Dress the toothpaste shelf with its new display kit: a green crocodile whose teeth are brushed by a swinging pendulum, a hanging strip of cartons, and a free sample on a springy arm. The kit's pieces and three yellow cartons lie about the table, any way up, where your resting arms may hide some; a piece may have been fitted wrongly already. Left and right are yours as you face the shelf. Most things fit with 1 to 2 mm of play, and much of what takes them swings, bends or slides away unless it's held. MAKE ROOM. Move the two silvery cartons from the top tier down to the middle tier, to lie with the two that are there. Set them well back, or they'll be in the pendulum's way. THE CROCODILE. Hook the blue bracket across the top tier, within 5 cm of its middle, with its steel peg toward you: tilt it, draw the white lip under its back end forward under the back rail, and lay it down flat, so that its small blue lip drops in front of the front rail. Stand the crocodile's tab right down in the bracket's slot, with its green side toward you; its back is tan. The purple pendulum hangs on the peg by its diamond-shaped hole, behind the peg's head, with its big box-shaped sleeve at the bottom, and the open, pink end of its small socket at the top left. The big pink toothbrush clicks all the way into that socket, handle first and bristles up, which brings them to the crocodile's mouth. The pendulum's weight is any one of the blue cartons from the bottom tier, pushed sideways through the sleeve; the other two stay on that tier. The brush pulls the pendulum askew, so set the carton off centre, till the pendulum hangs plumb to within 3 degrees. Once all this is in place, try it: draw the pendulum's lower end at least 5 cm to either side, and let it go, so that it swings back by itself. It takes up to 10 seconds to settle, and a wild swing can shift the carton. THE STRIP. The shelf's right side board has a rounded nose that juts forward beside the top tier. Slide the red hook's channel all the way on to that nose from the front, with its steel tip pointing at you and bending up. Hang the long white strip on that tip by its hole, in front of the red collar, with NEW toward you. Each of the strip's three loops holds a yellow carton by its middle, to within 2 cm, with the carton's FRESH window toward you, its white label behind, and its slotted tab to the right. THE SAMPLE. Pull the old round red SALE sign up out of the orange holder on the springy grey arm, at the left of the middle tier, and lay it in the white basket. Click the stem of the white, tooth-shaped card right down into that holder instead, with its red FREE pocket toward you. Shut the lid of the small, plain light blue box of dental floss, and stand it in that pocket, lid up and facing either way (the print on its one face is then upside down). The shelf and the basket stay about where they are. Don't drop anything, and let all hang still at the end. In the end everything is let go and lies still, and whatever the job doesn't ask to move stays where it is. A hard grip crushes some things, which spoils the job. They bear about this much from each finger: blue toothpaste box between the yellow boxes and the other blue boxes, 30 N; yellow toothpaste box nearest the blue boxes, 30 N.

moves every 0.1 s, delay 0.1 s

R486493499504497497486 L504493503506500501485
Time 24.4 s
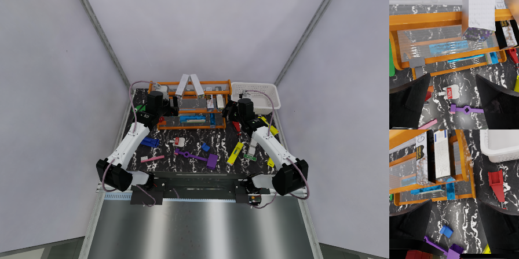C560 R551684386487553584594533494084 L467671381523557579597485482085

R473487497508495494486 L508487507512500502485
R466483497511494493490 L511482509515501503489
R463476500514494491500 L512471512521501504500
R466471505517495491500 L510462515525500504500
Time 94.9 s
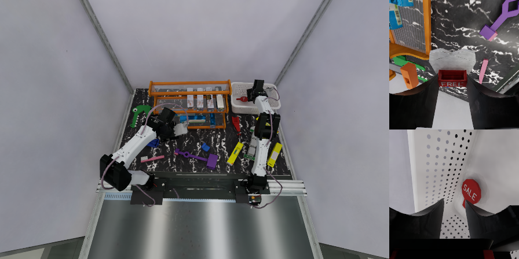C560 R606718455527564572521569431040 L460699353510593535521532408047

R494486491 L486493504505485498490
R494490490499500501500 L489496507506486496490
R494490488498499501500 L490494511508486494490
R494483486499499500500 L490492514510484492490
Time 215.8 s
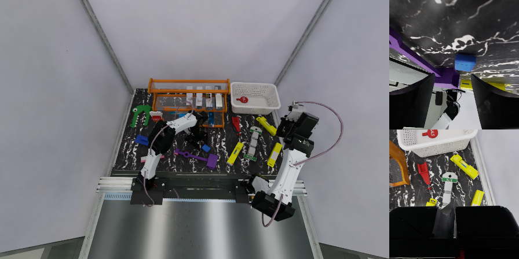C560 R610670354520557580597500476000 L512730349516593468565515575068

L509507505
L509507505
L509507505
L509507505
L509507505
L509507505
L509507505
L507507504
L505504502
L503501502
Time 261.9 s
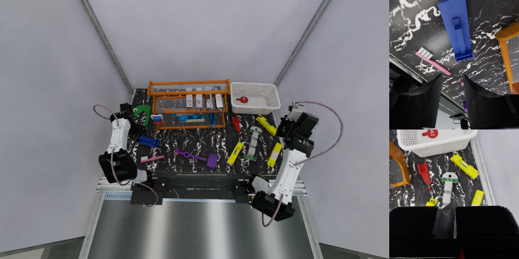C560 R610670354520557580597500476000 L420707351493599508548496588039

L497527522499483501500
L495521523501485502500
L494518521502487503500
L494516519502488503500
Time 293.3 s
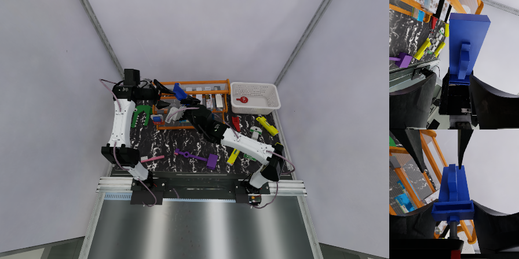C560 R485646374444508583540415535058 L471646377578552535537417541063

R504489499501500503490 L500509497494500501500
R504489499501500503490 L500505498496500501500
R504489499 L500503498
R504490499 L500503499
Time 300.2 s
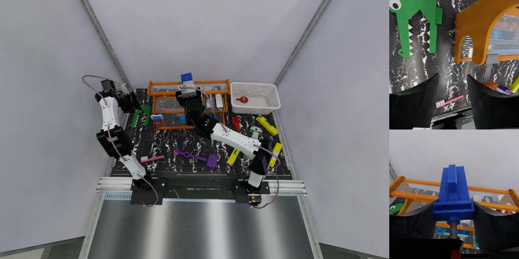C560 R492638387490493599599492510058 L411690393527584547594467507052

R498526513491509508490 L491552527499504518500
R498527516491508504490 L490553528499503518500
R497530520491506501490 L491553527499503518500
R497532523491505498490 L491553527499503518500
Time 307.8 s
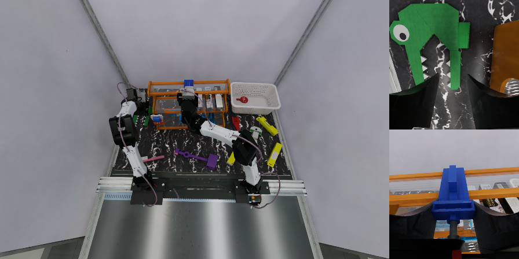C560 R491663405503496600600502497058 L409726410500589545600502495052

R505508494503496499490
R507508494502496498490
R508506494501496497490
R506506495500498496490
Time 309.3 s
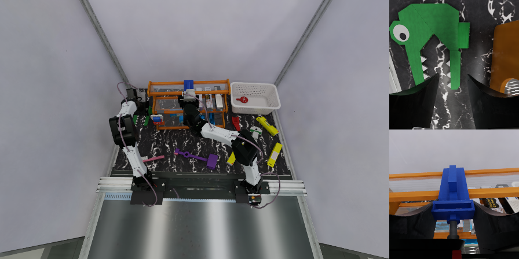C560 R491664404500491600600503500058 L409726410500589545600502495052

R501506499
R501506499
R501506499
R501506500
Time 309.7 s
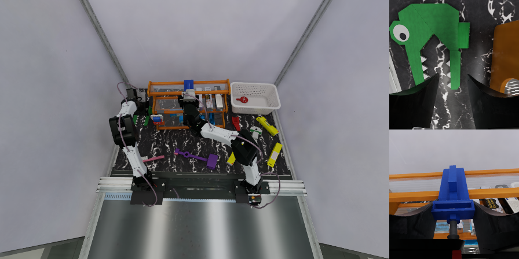C560 R491664404500490599600502500058 L409726410500589545600502495052

R501506499
R501506500
R501506500
R502506500
R502506500
R501506500
R501506499
R501506499
R501506499
R502506500
R502506500
R502506500
R501506499
R501506499 L501509504
R502506500 L502517507500499500500
R502506500 L503522509
R502506500 L503527509
R501506500 L504527507497499499500
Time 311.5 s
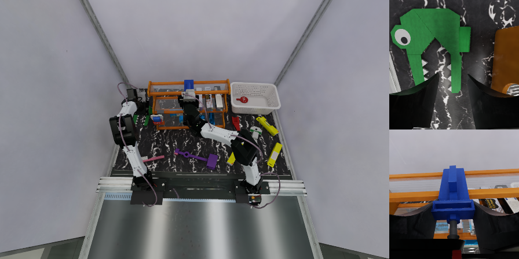C560 R492664404501490599600502499058 L408728412500588547600503495052

R501506500 L504523506
R501506499 L504515506
R500506499 L503511506
R501506500 L503511507
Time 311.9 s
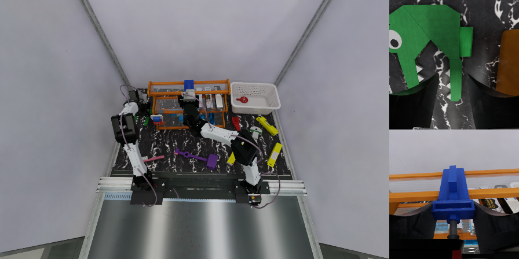C560 R492664404501490599600502499058 L409733413500589545600502495052

R501506500 L503513507
R501506500 L504516506
R500506499 L505515504
R500506499 L504512503
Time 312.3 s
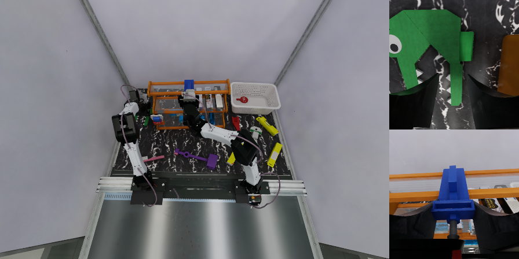C560 R492664404501490599600502499058 L409735415500589545600503495052

R500506499 L504508502
R500506500 L503507502
R500506500 L503507502
R500506500 L503507501
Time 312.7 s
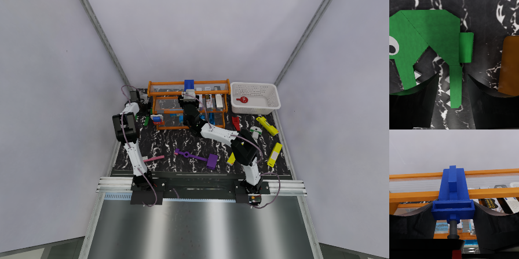C560 R492664404501490599600502499058 L409736415500589546600503495052

R500506500 L503507501
R501506500 L503507501
R500506500 L503507501
R500505500 L503507501
R500505500 L503508500
R500505500 L503508500
R500505500 L503507500
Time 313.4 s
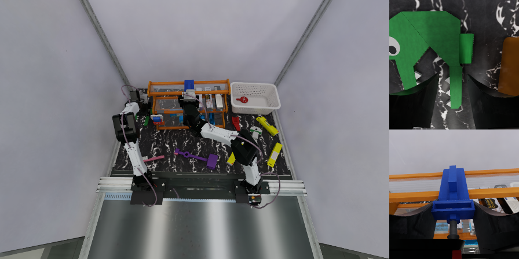C560 R492664404501490599600502499058 L409736415500589546600503495052

R500506500 L503506500
R500506500 L503505500
R500505500 L503505500
R500505500 L503505500
R500505500 L502505500
R500505500 L502505500
R500505500 L501503500
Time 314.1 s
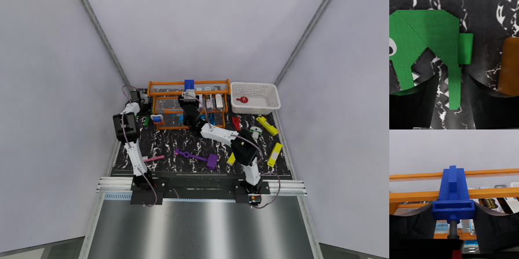C560 R492664404501489599600502499058 L409737415500589545600502495052

R500505500
R500505500
R499505499
R500505499
R499505499
R500505500
R500505500
R500505500 L500501500499500500460
R500505500 L500501500500500500460
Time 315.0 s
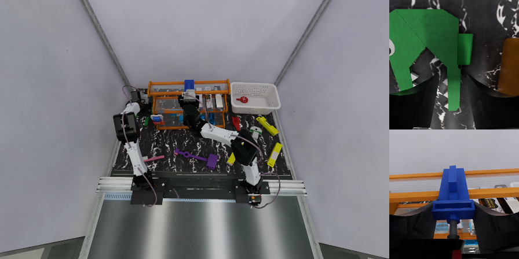C560 R492664404501490599600502499058 L410737415500589545600502496047

R500505500 L500501499500500500460
R500505500 L501502497499500500476
R500505500 L500502497499500500476
R500504500 L500502497499500500476
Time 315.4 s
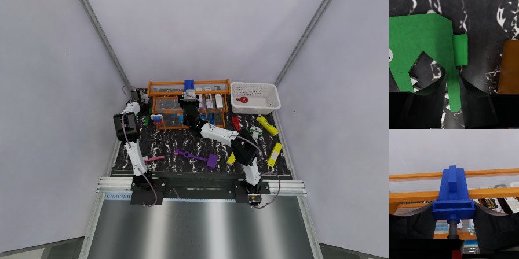C560 R492664404501490599600502499058 L410737416500589545600502496025

R500504500 L501502497
R500504500 L500502497
R500504500 L500501497
R500503500 L501501497
R500504500 L500501497
R500504500 L501501497
R500504500 L501501497
R500504500 L501501497
R499504499 L501501497
R499503499 L501501497
R499503499 L501501497
R500504500 L500501497
R500504500 L500501497
R501503500 L501501497
R500503500 L500501497
R500504500 L500501497
R500504500 L500501497
R500503500 L500501497
R500503500 L500501497
R500504500 L500501497
R500504500 L500501497
R500503500 L500501497
R500504500 L500501497
R500504500 L500501497
R500504500 L500501497
R500503500499499499520 L496487497500500501490
R500503500499499499520 L492473497501500502490
R499503499499499499519 L487458497503499503490
R498488500503499505500 L488458498503499502490
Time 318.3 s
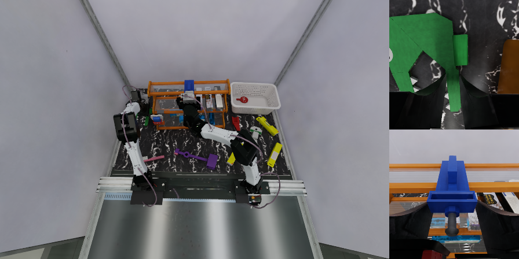C560 R492671404501495600600495499076 L410737415500590544600502496025

R497475501506499509500 L485446504508500505490
R497472501507499510500 L479436510512501507490
R496471501507499510500 L475430512515501508490
R495471491508499511500 L481426514516502506490
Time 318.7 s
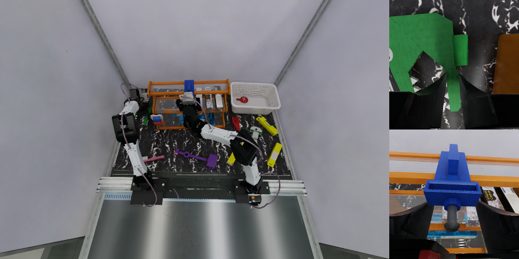C560 R493674404501498600600491499077 L409730414499589545600504496025

R494471480508499512500 L490424514516503504490
R495471472508499513500 L500425514514504502490
R494461475510498515500 L502440510511504501490
R496448476511497518500 L504441509512504500490
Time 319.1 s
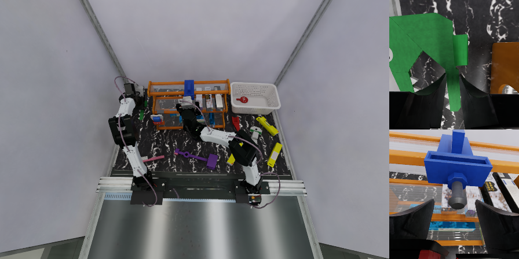C560 R492681399500502600599485500077 L406715417495584554600508496025

R501439479512497520500 L506440506512504500490
R503439477512496520500 L508433507513505499490
R501442481512496520500 L507436508513505500490
R499443485511492521500 L509431508515505500490
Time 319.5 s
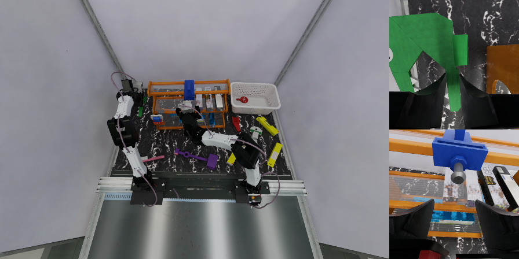C560 R492681393498502600599486503077 L407706418496582558600507496025

R500444489510489522500 L512431504515505499490
R501443490510485523500 L514428503515506499490
R498442492510487523500 L512437504514505499490
R497441493510485523500 L512434503515505500490
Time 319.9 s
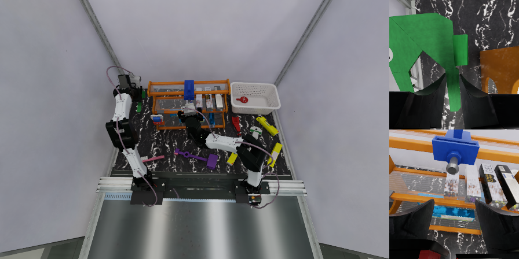C560 R493679389490503600599489510077 L408694419498577564600508494025

R496443493510484523500 L511433501515505500490
R497445491509482523500 L512428500516505500490
R496444492510484522500 L511433501515505500490
R495440491510483523500 L514431498516506501490
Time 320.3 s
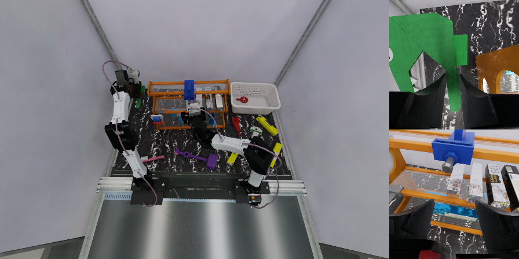C560 R495678386479503598598494521077 L410683420500571570599508492025

R494440490510482523500 L518431495516507501490
R495440488510480523500 L521429492516508502490
R495440490510484522500 L518437493514507502490
R497438489510482523500 L521436492516509505490
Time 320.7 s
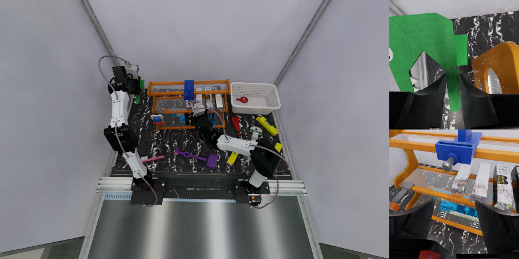C560 R495677384466504594594501534077 L413672419502565576599509490025

R498437488510480524500 L524438491516511508490
R500439489510480523500 L524444491515511509490
R507436491511477524500 L528446491516513514490
R510434491511474525500 L530450491517515517490
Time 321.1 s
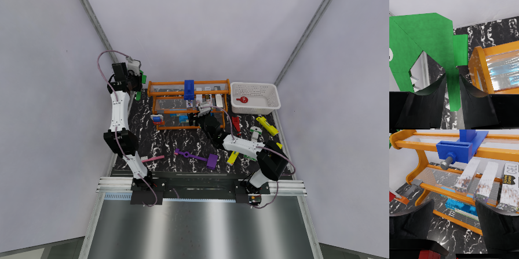C560 R497676382454504589589508546077 L420661417505559581597515483025

R520435494511471525500 L532453491518516521490
R525432496512469526500 L532455491519515523490
R527432495513466525500 L529456493521514524490
R528435493515464524500 L527456493522513524490
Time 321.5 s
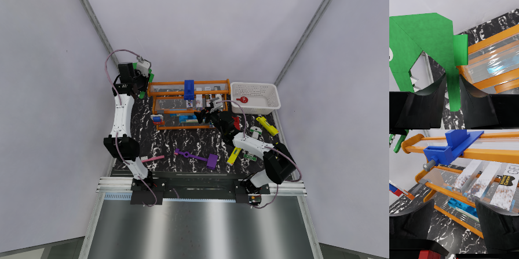C560 R508675386439501579578522559077 L432655413510552584590531470025

R514437486516470520500 L515461496519509518490
R499441481517477515500 L519463498519510517490
R487450478516483511500 L523466499519511518490
R487456481515487508500 L530470498520513520490
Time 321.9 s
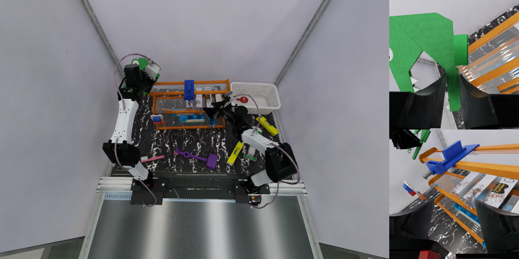C560 R517669387427492567562532572077 L439650410512545589579550464025

R491458487515492508500 L535468496522514521490
R493459490514494508500 L538467494523515521490
R494459492515495508500 L535464492525513521490
R495459492514495507500 L532461490527512521490
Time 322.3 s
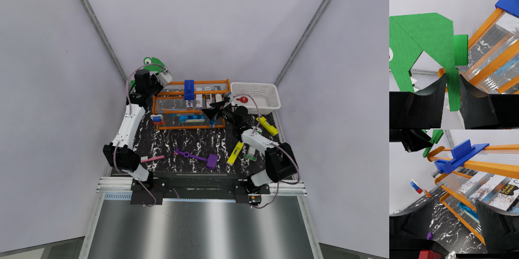C560 R515668385423491563558532575077 L452652408520538590562566458025

R495460493514496507500 L531459488528511520490
R495460493514496507500 L530459486529511519490
R495460494514496507500 L530459484529510519490
R496460494514496507500 L529460481530510518490
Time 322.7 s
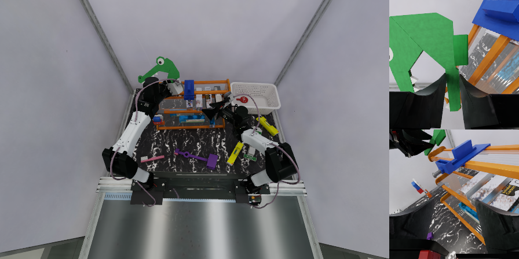C560 R515668385423490563557532575077 L464651403527528592542582462024

R496460494514496507500 L529460478530509518490
R496460494514497507500 L528461475530509517490
R496460494514497507500 L527461472531508516490
R496460494514497507500 L525463471531507515490
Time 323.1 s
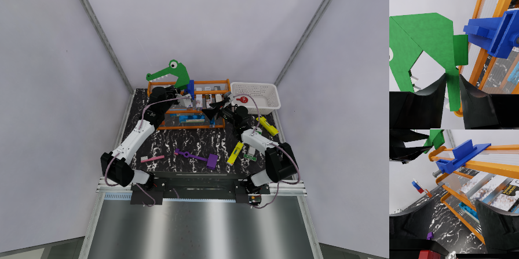C560 R515668385423490562557532576077 L475650395536517592521594474024

R496460494514497507500 L521466473529506513490
R496460494514497507500 L515467479526504509490
R496460494514497507500 L504470490522501504490
R496461495514497507500 L497474499518499501490
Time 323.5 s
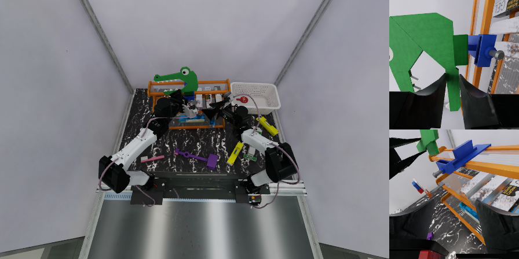C560 R515668385422490562557532576077 L483650388544506590506599490024

R497464495513497506500 L493480504514498499490
R498467497512498506500 L493484505511498498490
R499471498510499505500 L495488505509499498490
R499472499509499505500 L495492506507499498490
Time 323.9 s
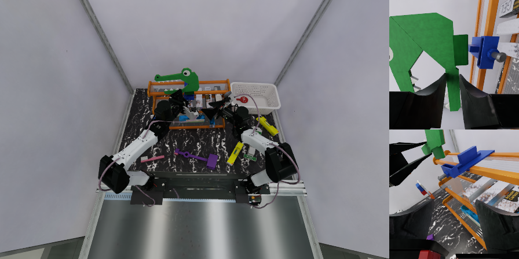C560 R514665383422486560555530578077 L484649387544500590504600498024

R499474499509499504500 L495494507506499499490
R499474499509500504500 L495496508506498499490
R500474499509500504500 L495497508505498499490
R500474499509500504500 L495497507505499499490
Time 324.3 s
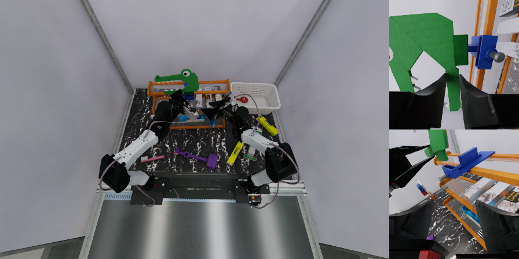C560 R514665383421485560554530578077 L483651388544499590505600499024

R500474499509500504500 L495493506506499499490
R500475499509500504500 L495490505506499498490
R500474499509500504500 L495488504506499498490
R500474499509500504500 L496488504506499498490
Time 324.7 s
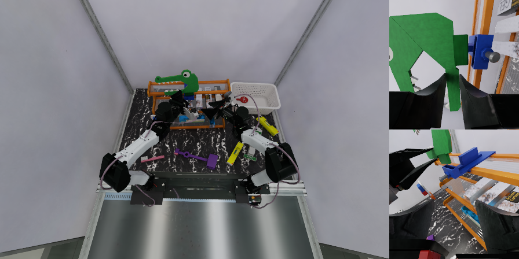C560 R514665383421485560554530578077 L483652389544499590504600499024

R500475499509500504500 L495489504505499499490
R500475499509500504500 L496489504505499499490
R500475499509499504500 L496490504505499499490
R500475499509499503500 L495490504505499499490
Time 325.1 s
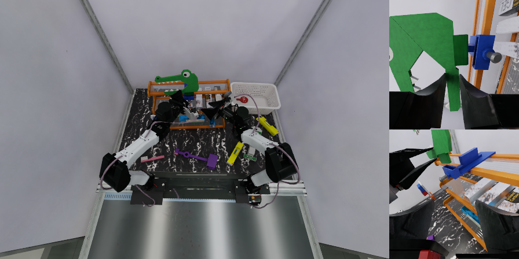C560 R514664383421485560554530579077 L483652389544499590505600499024

R500476499508500503500 L495490504505499499490
R500476500508500504500 L496490504505499499490
R500476500508500504500 L495489504505499499490
R500476500508500503500 L495490504505499499490
R500476500508500503500 L496490504505499499490
R500476500508500503500 L496490504505499499490
R500476500508500503500 L495489504505499499490
R500476500508500503500 L495489504505499499490
R500477499508500503500 L495489504505499499490
R500481499507500503500 L495489504505499499490
R501487499505500502500 L495489504505499499490
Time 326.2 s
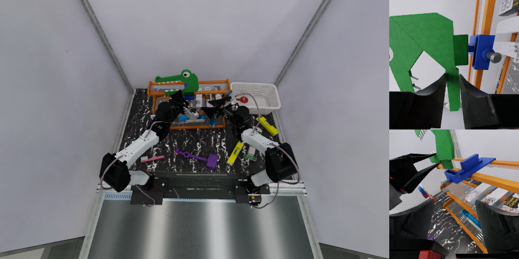C560 R513661383421482559553528580077 L483652389543499590505600499024

R501491499503500502500 L497490503504499499490
R500493499 L499492501503500499490
R500493499 L501494500
R500494499 L501495500
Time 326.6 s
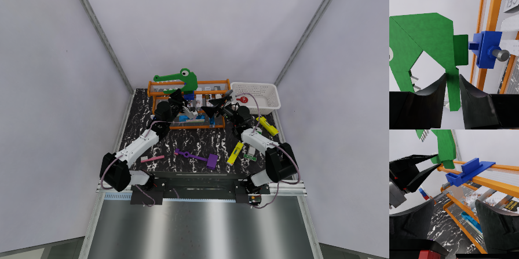C560 R513659383422480559553527580077 L482651390542496591505600502024

R500495499 L501496500
R500495499 L501496500
R500495499 L501496500
R500495499 L501497500
R500496499 L501497500
R500496499 L501497500
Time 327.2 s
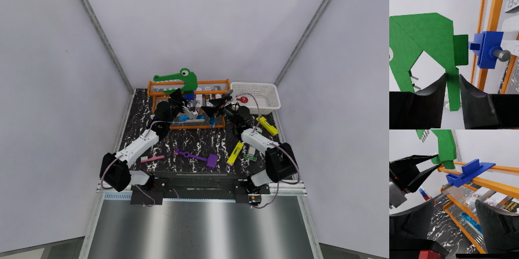C560 R514659383422479559553527581077 L482651390542496591505600502024

R500497499 L501497500
R500498499 L501497500
R500498499 L501497500
R500498499 L503499499501501501490
R500498499 L505502499501501503490
R500498499 L506504499500501504490
R500498499 L507507499500501505490
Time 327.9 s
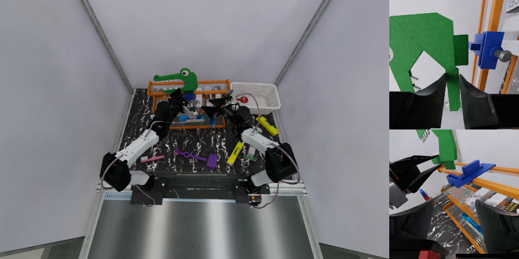C560 R513659383422478558553526581077 L482650390542495590504600503024

R500498499 L507509499499501505490
L505508499499501504490
L505507498499501503490
L505506498
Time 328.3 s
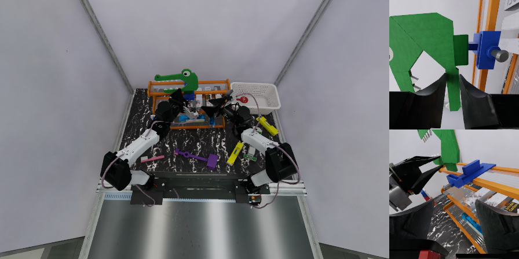C560 R513659383422478558553527581077 L483651391542496590501600504024

L504506498
L505506497
L505506497
L505506497
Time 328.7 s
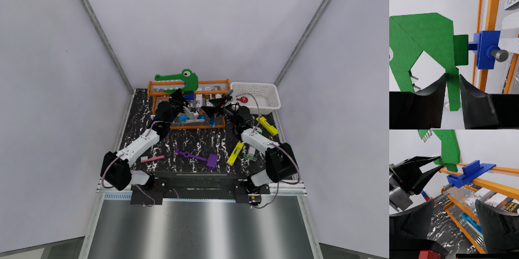C560 R513658383422478558553526581077 L483651391543496590500600504024

L504506497
L504506497
L504506498
L504505498
L504505498
L504505498
L504505498
L504505498
L503505498
L502505499
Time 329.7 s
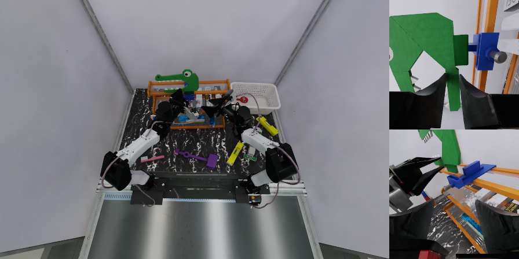C560 R513658383422478558553526581077 L483651390543496590500600504024

L500505499
L500504500
L500504500
L500503500
L500504500
L500504500
L500503500
L500503500
L500503500
L497505501498499501490
L495507502
L495509502498498501490
L494510502497498501490
L495507501
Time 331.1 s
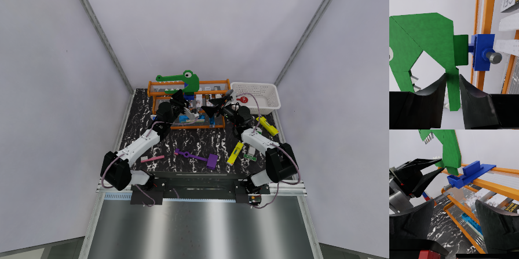C560 R513658383422478558553526581077 L484653390544498590499600503024

L495504502
L496504501
L496503501
L496503501
L495503502
L495503502
L495503502
L496503501
L496503501
L497503501
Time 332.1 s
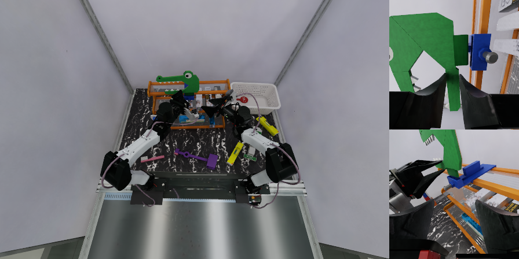C560 R513658383422478558553526581077 L484654390544499590499600502024

L497502501
L497502501
L497502501
L497502501
L497502501
L497502501
L498501500
L498501500
L498501501
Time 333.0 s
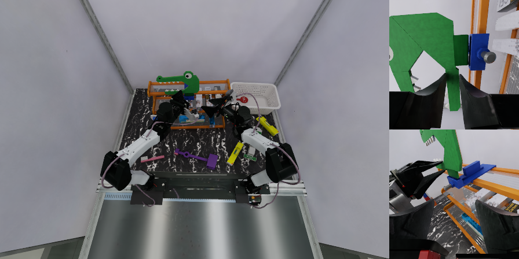C560 R513658383422478558553526581077 L484654390544500590498600501024

L498500500
L498500500
L498500500
L498500500
L498500500
L498501501
L497503501501499499490
L497505501
L497505501
L497505501
L498507501
